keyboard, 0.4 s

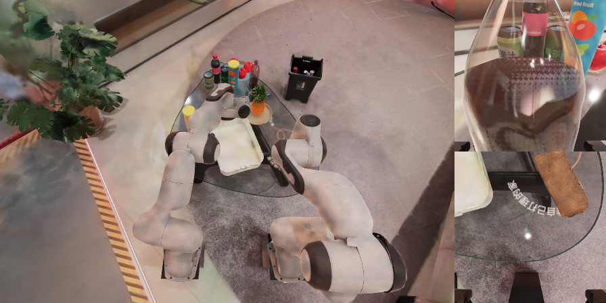R 290 952 492, 2 100 -3, 100 -2 -1, 78. L 9 1131 982, -26 60 75, 94 -2 34, 77. Camera 1251, 0 87 49, 100 0 0

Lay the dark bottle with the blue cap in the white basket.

L> a1 f2 w1
